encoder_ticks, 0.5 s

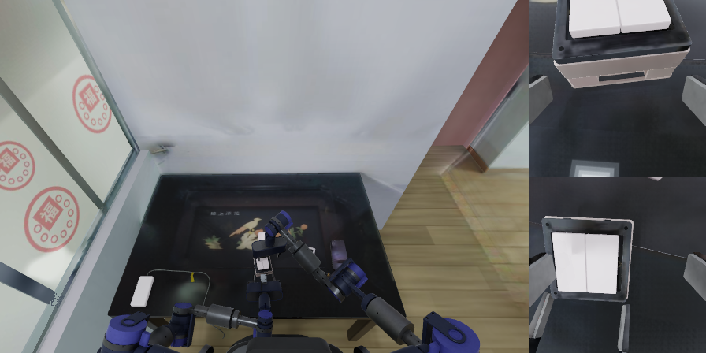R joints 154 -104 -112 -51 14 107 31, 492 43 91, 10 4 -99, 22 -97 -2, 90. L joints 56 90 -7 -93 14 104 -96, 411 68 28, 74 5 -67, 6 -100 -1, 90. Camera -83 25 1316, 67 3 -74, 1 -100 -3
3797,862,773,1465,2211,3262,2404,90,2690,3071,1968,986,2211,3235,952,90

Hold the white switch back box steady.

3827,832,740,1509,2213,3241,2424,90,2690,3071,1968,986,2211,3235,952,90
